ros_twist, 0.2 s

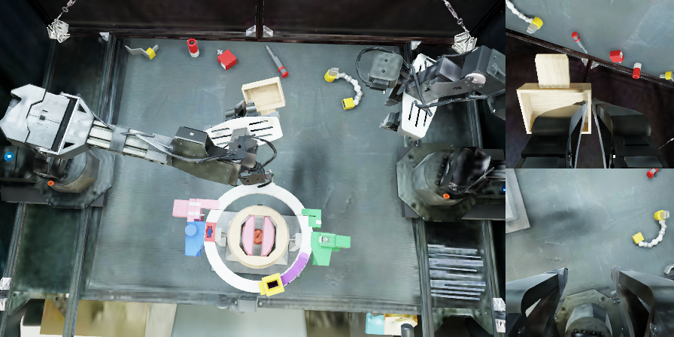R 66 -260 299, 8 31 -95, 96 -27 -1, 43. L 96 17 260, 78 -7 -63, -14 95 -27, 3. Camera -254 -10 1008, 27 1 -96, 4 -100 0

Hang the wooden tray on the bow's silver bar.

right_twist: {linear: {x: -0.003, y: 0.002, z: -0.001}, angular: {x: 0.00, y: 0.00, z: 0.00}}
right_gripper: {position: 0.043}
left_twist: {linear: {x: -0.168, y: 0.001, z: -0.025}, angular: {x: 0.67, y: 0.73, z: -0.43}}
left_gripper: {position: 0.000}
